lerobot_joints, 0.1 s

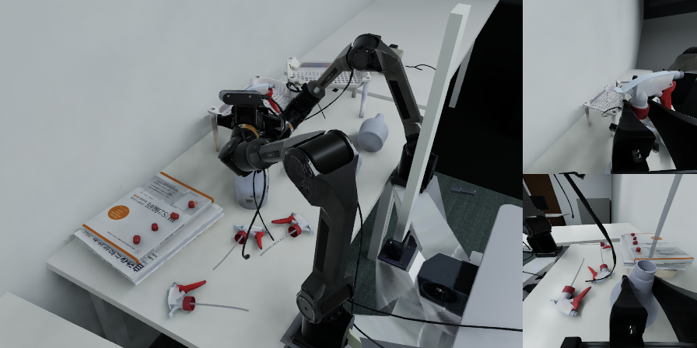R joints 15 121 -61 -86 -66 35, 343 -2 121, 6 96 -28, 100 -6 1, 35. L joints -20 92 -52 60 -54 -47, 337 2 299, 44 -90 -1, -90 -44 0, 31. Camera -174 795 834, 41 -67 -62, -85 -52 0
{"right_j1.pos": 14.8, "right_j2.pos": 120.8, "right_j3.pos": -60.6, "right_j4.pos": -85.8, "right_j5.pos": -66.4, "right_j6.pos": 35.0, "right_grip.pos": 36, "left_j1.pos": -20.1, "left_j2.pos": 91.7, "left_j3.pos": -52.4, "left_j4.pos": 60.5, "left_j5.pos": -53.8, "left_j6.pos": -47.4, "left_grip.pos": 32}

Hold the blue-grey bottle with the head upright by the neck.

{"right_j1.pos": 14.9, "right_j2.pos": 120.9, "right_j3.pos": -61.0, "right_j4.pos": -86.7, "right_j5.pos": -65.8, "right_j6.pos": 36.0, "right_grip.pos": 0, "left_j1.pos": -19.1, "left_j2.pos": 96.6, "left_j3.pos": -49.0, "left_j4.pos": 57.0, "left_j5.pos": -57.8, "left_j6.pos": -40.5, "left_grip.pos": 28}
